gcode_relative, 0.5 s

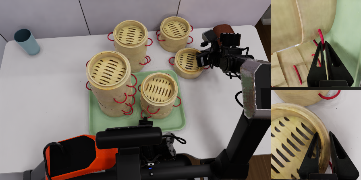R 469 -319 41, 69 30 -66, 40 -92 0, 16. L 198 -51 34, 86 -13 -50, -48 12 -87, 4. Camera -31 -15 832, 41 -1 -91, -7 -100 -2

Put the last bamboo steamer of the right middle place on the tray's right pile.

T1 G91 G1 X-1.9 Y0.2 Z24.4 A0.0 B0.4 C0.0 S0.0
T2 G91 G1 X0.0 Y0.0 Z0.0 A0.0 B0.0 C0.0 S0.0
